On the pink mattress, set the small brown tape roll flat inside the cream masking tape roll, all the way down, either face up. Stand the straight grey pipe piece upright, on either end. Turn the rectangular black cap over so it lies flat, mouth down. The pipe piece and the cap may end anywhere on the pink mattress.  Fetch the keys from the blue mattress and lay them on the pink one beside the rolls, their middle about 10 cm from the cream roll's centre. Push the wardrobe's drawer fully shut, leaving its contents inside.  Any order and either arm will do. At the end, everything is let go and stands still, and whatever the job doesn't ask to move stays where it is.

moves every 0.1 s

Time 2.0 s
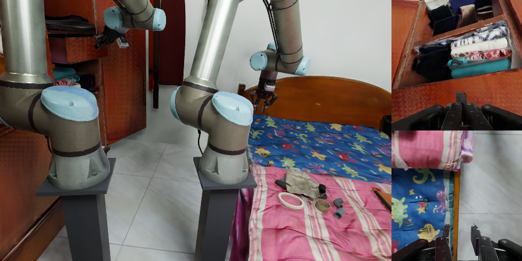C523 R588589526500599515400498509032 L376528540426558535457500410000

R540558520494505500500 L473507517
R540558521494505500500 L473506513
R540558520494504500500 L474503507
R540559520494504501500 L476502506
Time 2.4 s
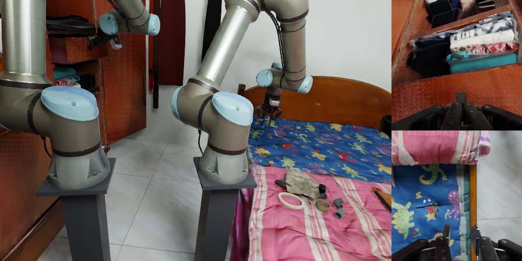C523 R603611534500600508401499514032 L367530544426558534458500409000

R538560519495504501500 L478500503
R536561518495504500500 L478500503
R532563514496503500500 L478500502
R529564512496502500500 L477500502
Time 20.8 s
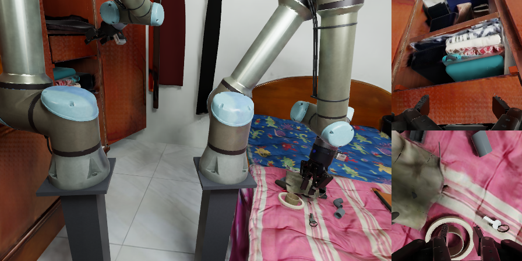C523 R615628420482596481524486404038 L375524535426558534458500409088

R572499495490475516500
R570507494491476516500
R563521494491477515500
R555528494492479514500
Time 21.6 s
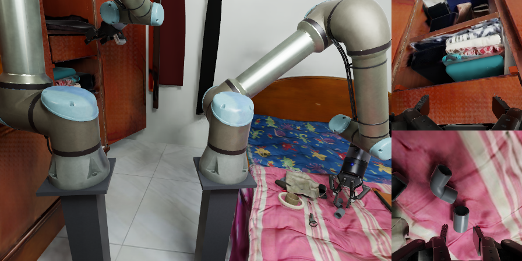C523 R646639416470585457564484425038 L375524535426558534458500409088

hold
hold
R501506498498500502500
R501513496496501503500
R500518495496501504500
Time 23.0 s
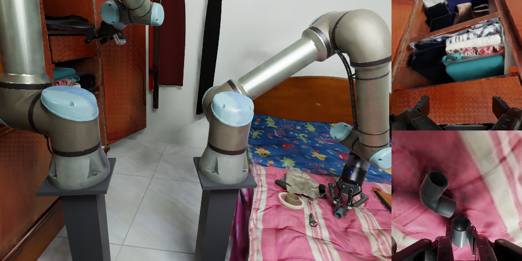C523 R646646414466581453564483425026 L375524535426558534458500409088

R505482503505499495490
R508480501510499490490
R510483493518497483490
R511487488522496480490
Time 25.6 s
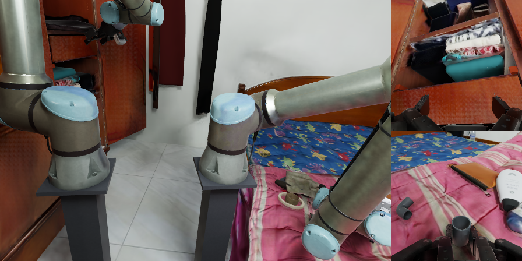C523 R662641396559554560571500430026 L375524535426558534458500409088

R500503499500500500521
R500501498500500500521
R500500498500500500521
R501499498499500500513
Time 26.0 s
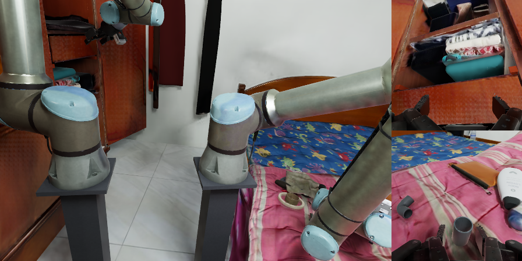C523 R661641396559554560571500430046 L375524535426558534458500409088

R501499499
hold
hold
hold
R498493497
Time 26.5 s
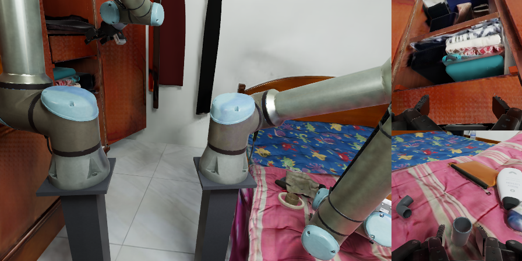C523 R662641395559554560571500430046 L375524535426558534458500409088

R496486495
R493478497499502505500
R491475501497504509500
R491477513493508518463
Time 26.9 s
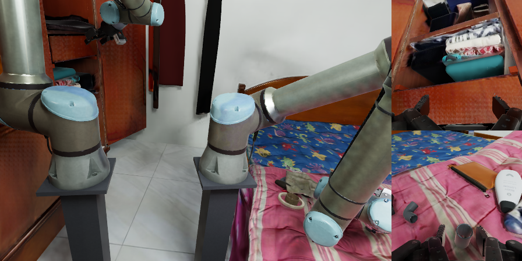C523 R659635395557558558570502428046 L375524535426558534458500409088

R491481522490511524463
R492487531488515531465
R492491534487516533480
R492496537487516535500
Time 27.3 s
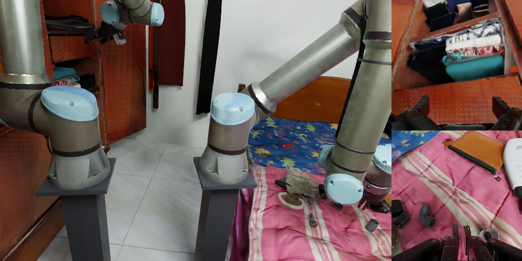C523 R655630407536586536551515415010 L375524535426558534458500409088

R492497537487516534500
R492500537487516534500
R492501538487516534500
R492505537487516535500
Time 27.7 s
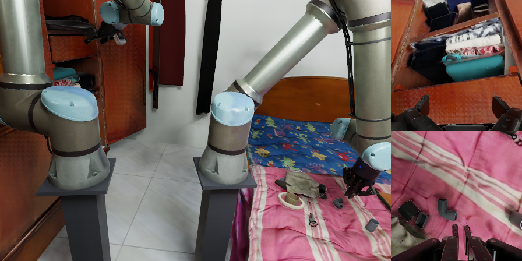C523 R652630421499599517524517404010 L375524535426558534458500409088

R491507537487516535500
R491513536486516535500
R491515535487516534500
R491519531488515532500
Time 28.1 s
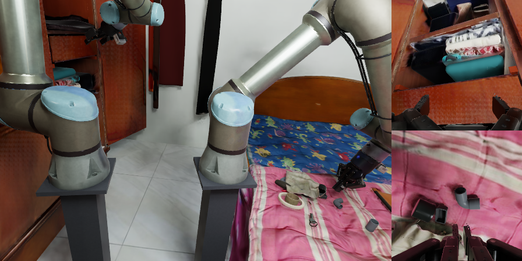C523 R648634434458591505499505400010 L375524535426558534458500409088

R491522528489514530500
R492522517493508519500
R493520509496504510500
R495511502
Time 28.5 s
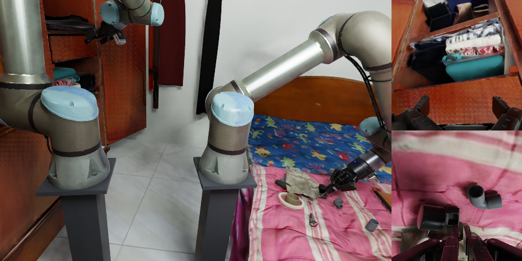C523 R645641440439579502489495401010 L375524535426558534458500409088

R498505501
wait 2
R498506500
R496512500
R495514500
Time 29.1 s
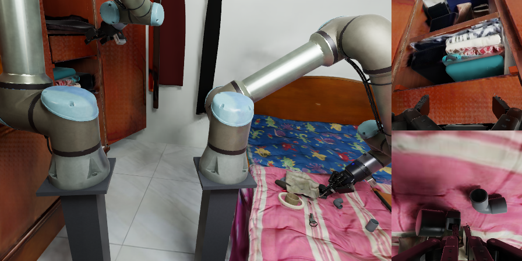C523 R645644440439579502489494401010 L375524535426558534458500409088

R496512500
R497509500
R498507500
R498504500500500500491
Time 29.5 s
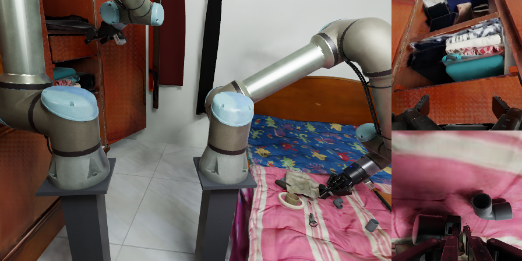C523 R644647440439579502489494401010 L375524535426558534458500409088

R499502500500500500491
R499501500500500500492
R499500500
R502493498500501499500
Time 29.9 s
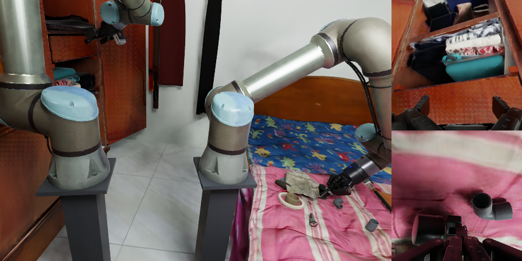C523 R643647440439579502489494401001 L375524535426558534458500409088

R505486496
R511480495496504494500
R515480495492507489500
R522484496485513480500
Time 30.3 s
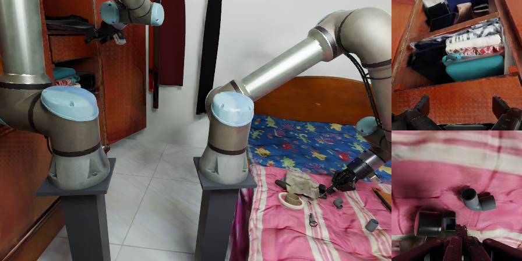C523 R647641438447585501481489402001 L375524535426558534458500409088

R524489498482516476500
R527494500479518473500
R527495500479518472500
R527498500479518472500
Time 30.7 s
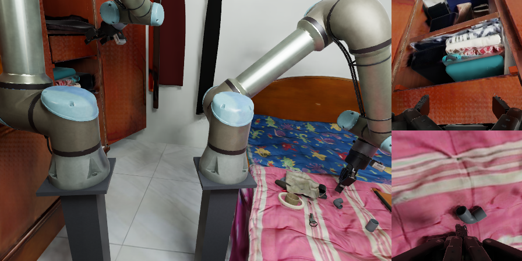C523 R657639438477596485454476414001 L375524535426558534458500409088

R527498499479518472500
R527500499479518472500
R525502499478519472500
R524504499479519472500
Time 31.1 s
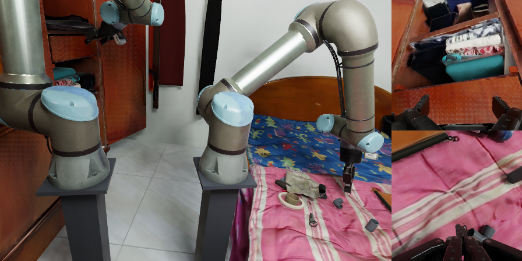C523 R667639437506592461427477435001 L375524535426558534458500409088

R525505499479519472500
R525507500479518472500
R524508500479518472500
R518507500483514478500
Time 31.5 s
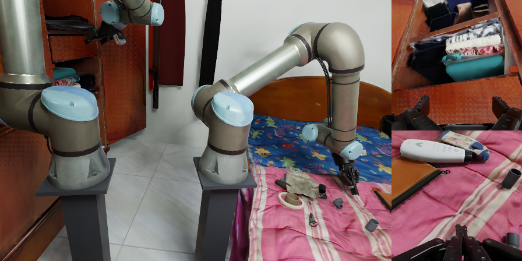C523 R676641437523573435409492459001 L375524535426558534458500409088

R513506500488510484500
R506503500494505493500
R502502500498502497500
hold
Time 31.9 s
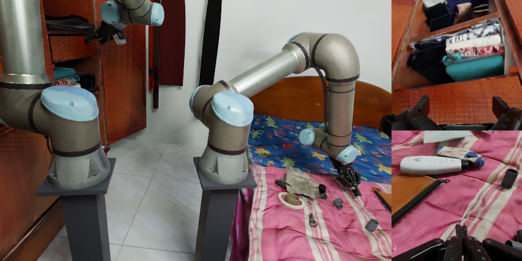C523 R678642437526565428406499465001 L375524535426558534458500409088

hold
hold
hold
R498495501502498503500
R496489501504496505500
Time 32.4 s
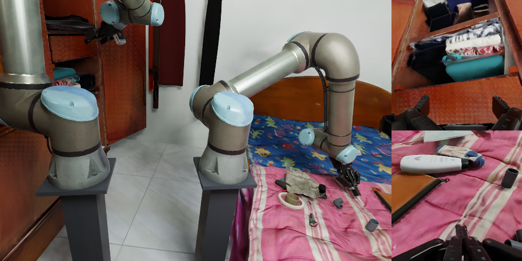C523 R677641437525566430407497464001 L375524535426558534458500409088

R489489501511491514514
R483495502516486520509
R479499503520483526508
R479500503520483526500
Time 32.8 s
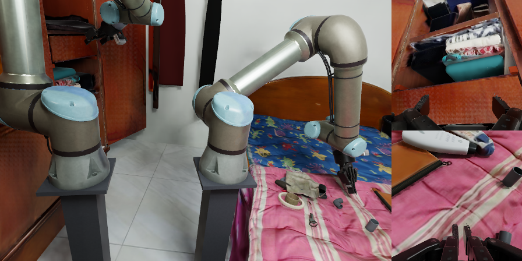C523 R671640438516584448417483446010 L375524535426558534458500409088

R478500502520483527500
R477500502520483526500
R477499503520483526500
R477499503520483526500
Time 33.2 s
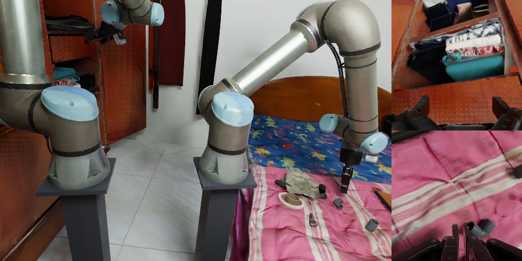C523 R662640439493596473439474425010 L375524535426558534458500409088

R478499503520483526500
R479498502520483525500
R479498502520483525500
R478499502520482526500
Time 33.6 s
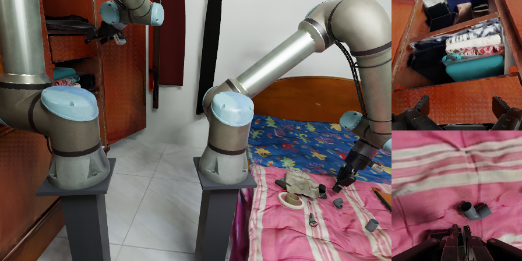C523 R654640440465593493466480408010 L375524535426558534458500409088

R477501502520483526500
R478501501519484525500
R483506500513489517500
R488510500508493510500
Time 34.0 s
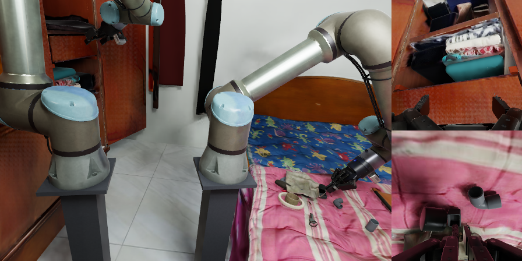C523 R646641440441581502487494401010 L375524535426558534458500409088

R494509500502498503500
R499504500
hold
hold
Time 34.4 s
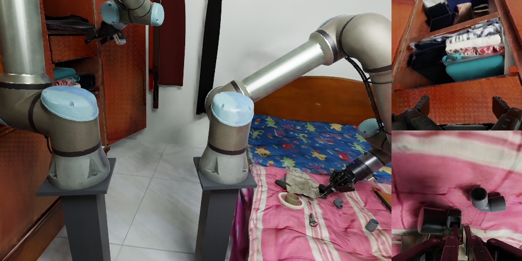C523 R645642440439579503488495401010 L375524535426558534458500409088

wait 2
R498504500
R497507499500501500500
R496510499
R495510499500502501500
R496509499
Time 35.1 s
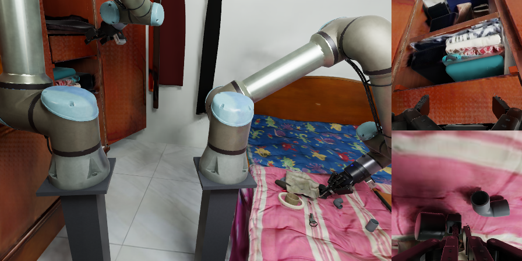C523 R644646440439579503487494401010 L375524535426558534458500409088

R496508499
R498506500
R498505500
R498503500500500500491
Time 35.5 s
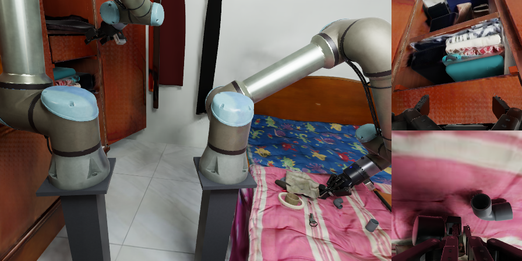C523 R644647440439579504487494401010 L375524535426558534458500409088

R500500500500500500491
R500500500500500500491
R500498501
hold
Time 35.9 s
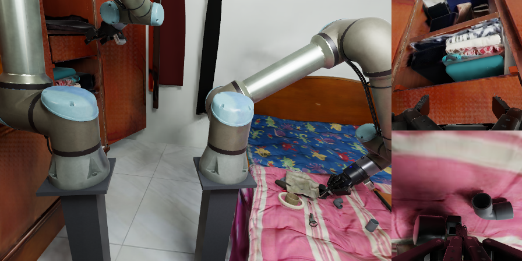C523 R644647440439579504487494401001 L375524535426558534458500409088

R500498501
hold
hold
R501495501
R501491501
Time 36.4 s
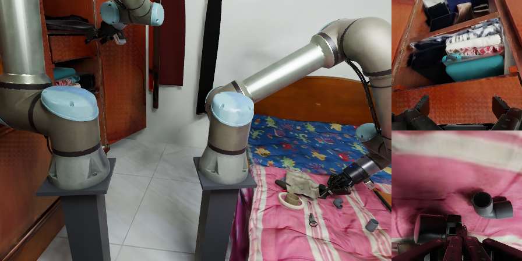C523 R644646440439579504487494401001 L375524535426558534458500409088

R502483502500502500500
R503477502499504499500
R504480501497514498540
R504486500495524496540
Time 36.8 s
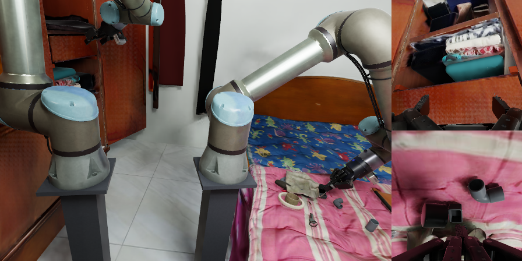C523 R645640441441580508476492403008 L375524535426558534458500409088

R503495500493534495540
R503497501491537494528
R503500500491539494515
R503499500491539494500
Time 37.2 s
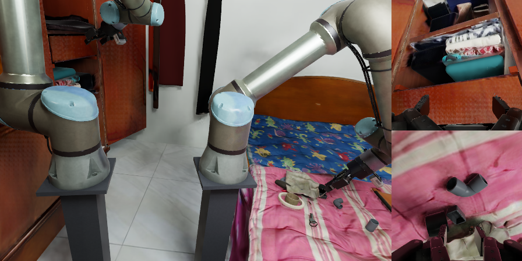C523 R646639441455586524434486426042 L375524535426558534458500409088

R503500500491540494500
R503499500491540494500
R503500500491540494500
R503499499491539494500
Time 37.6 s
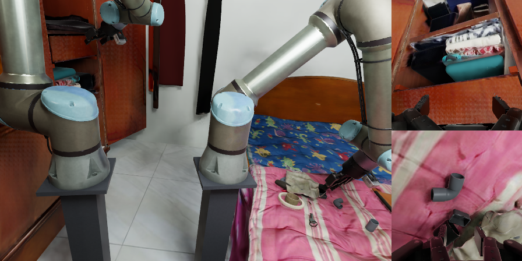C523 R647639442476592531406486470042 L375524535426558534458500409088

R502500499491539494500
R502500499492538494500
R500506499494527496500
R498510499497515497500
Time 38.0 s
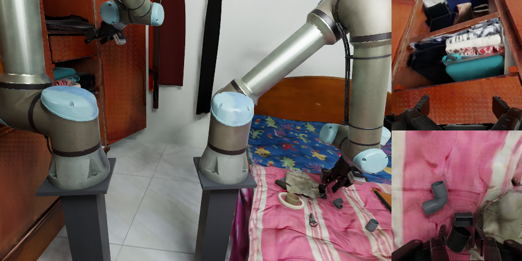C523 R647640441496596529401492512042 L375524535426558534458500409088

R498509499499504499500
R498504499
hold
hold
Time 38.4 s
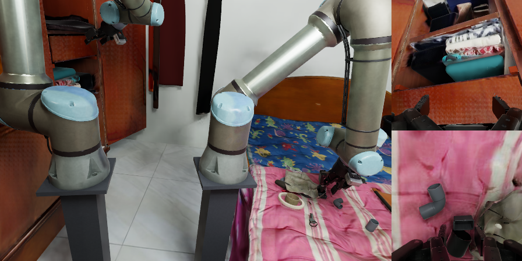C523 R647642441497596528401493514042 L375524535426558534458500409088

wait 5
R499504500
R497508500502499500500
R496512501
R495513501503499500500
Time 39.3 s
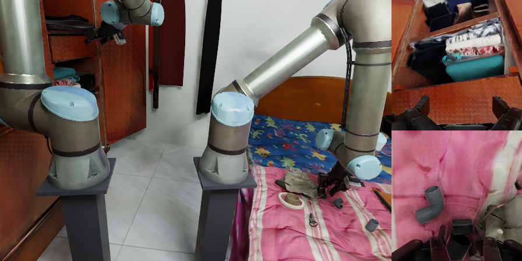C523 R646645441496595530401492513042 L375524535426558534458500409088

R497512502
R498511501
R499508501
R500506501
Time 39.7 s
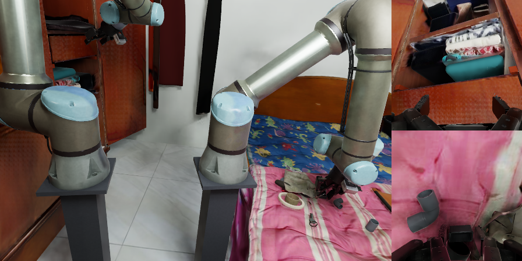C523 R645649441496595531401492513042 L375524535426558534458500409088

R501503501500500499460
R501501501500500499460
R500500501500500500460
R499500501500500500466
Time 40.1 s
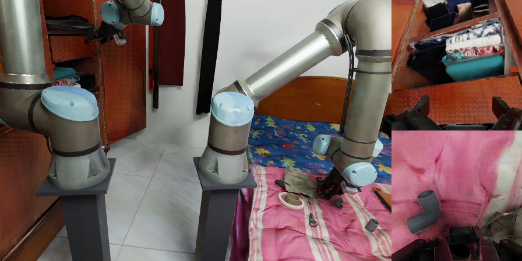C523 R645649441496595531401492513035 L375524535426558534458500409088

R502493499499500500466
R505486498499500500466
R511481496493498499490
R517482495488496498490
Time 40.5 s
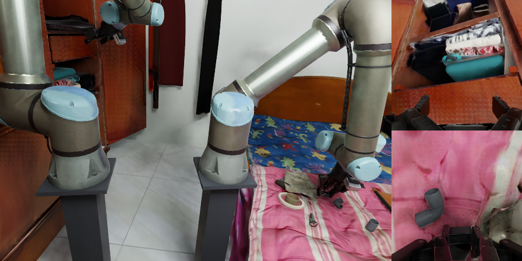C523 R647645440496596526401493512035 L375524535426558534458500409088

R525487495477493497490
R528493496471492497490
R532497497465490496490
R531500497464490496490
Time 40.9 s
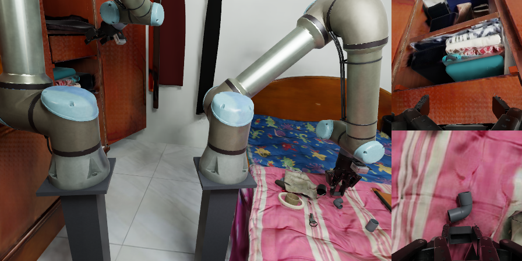C523 R657643438500599489400500502035 L375524535426558534458500409088

R531500497463490496490
R531500497463490496490
R531499497463489496490
R531499497463489496490
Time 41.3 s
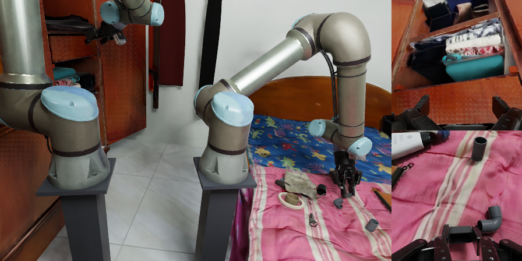C523 R669643437509583445401503488035 L375524535426558534458500409088

R531499498463490496490
R531499498464490495490
R524499499472492496490
R517499500480494498490
